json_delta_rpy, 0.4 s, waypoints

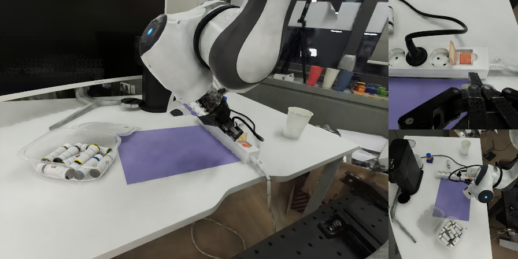R 403 -102 83, 8 -73 -68, -99 -2 -11, 0. Camera 44 253 321, 77 -48 -43, -48 -87 11

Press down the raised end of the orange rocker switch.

{"arm": {"position": {"x": 6.9, "y": -10.4, "z": -4.8}, "rotation": {"roll": -1.5, "pitch": 1.0, "yaw": 2.1}}}
